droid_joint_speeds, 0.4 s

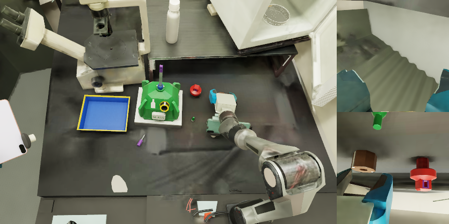R joints 9 95 -37 51 -20 -79, 461 -311 46, 77 -17 -61, 21 98 -1, 51. L joints 33 69 -67 4 57 -116, 300 473 170, 48 30 -82, -83 -12 -54, 25. Camera -2 10 846, 45 -10 -89, -12 -99 5

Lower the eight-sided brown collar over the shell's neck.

[-0.01, 0.10, 0.00, -0.21, -0.06, 0.21, 0.61, 0.00, 0.00, 0.00, 0.00, 0.00, 0.00, 0.81]
